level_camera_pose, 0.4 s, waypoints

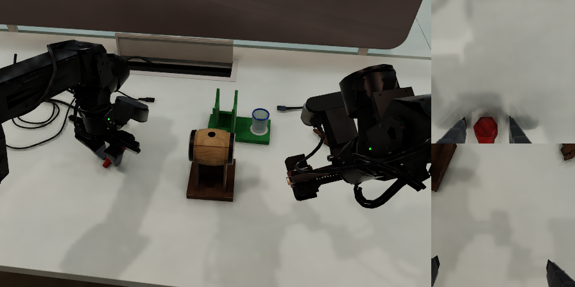R 172 460 363, -12 88 46, 97 -1 26, 88. L -220 599 520, -1 100 -2, 86 0 -51, 34. Camera 611, 0 73 69, 100 0 0
R543615341488588546597499526088 L445650380499600498586500449034

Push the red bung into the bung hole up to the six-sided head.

L445650381499600499586500449005
